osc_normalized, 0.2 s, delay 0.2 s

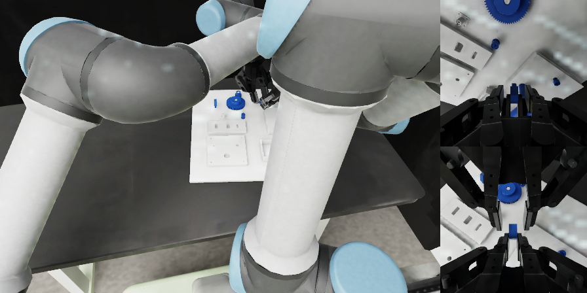R 544 -285 97, 48 21 -85, 41 -91 0, 11. L 577 -270 104, -40 -18 -90, 42 -91 0, 30. Camera -111 2 703, 65 -14 -75, -22 -98 0

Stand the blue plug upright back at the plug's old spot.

[0.000, 0.000, 0.000, 0.000, 0.000, 0.000, 0.99, 0.059, 0.028, 0.135, 0.000, 0.000, 0.000, 0.30]
